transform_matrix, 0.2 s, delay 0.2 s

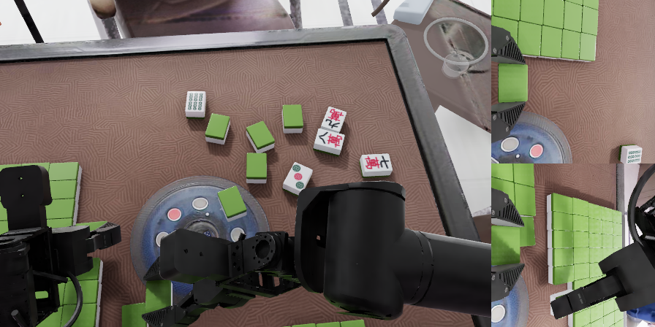R 332 149 67, 0 71 -70, 100 -1 0, 49. L 438 251 62, 50 0 -87, 3 -100 1, 49. Camera 161 28 752, 49 -3 -87, -7 -100 0
right matrix: 0.004 1.000 0.004 0.332 0.703 -0.006 0.711 0.149 0.711 0.000 -0.703 0.067; gripper: 0.049
left matrix: 0.865 0.026 0.500 0.438 0.028 -1.000 0.003 0.251 0.500 0.012 -0.866 0.062; gripper: 0.049

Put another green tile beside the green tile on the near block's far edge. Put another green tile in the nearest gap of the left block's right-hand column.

right matrix: -0.016 1.000 -0.007 0.334 0.709 0.016 0.705 0.156 0.705 0.006 -0.710 0.031; gripper: 0.005
left matrix: 0.866 0.019 0.499 0.431 0.021 -1.000 0.003 0.250 0.499 0.008 -0.867 0.030; gripper: 0.007
